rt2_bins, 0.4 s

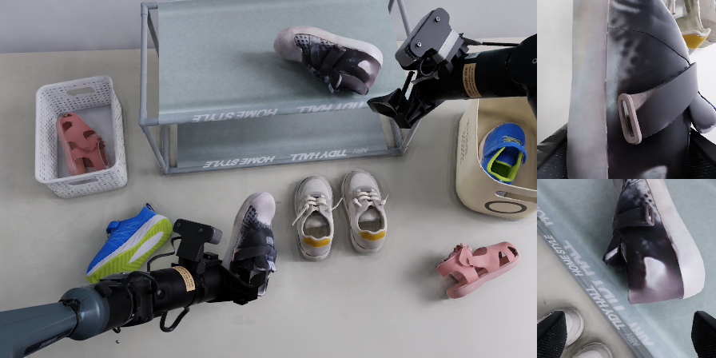R 441 -175 271, 44 54 -71, 81 -58 6, 84. L 207 54 75, 34 -59 -73, -36 -80 48, 66. Camera 9 8 855, 43 0 -90, 0 -100 0

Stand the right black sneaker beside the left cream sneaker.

0 145 131 133 137 112 152 38 151 120 128 98 166 154 190
